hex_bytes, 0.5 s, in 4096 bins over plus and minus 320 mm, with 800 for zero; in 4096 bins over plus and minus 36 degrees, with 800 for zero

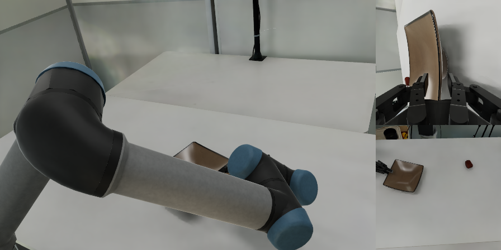R -9 665 710, -61 48 63, 33 88 -34, 32. Camera 722, -8 53 84, 99 15 0

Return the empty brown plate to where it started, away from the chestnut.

8037546F980580080900E
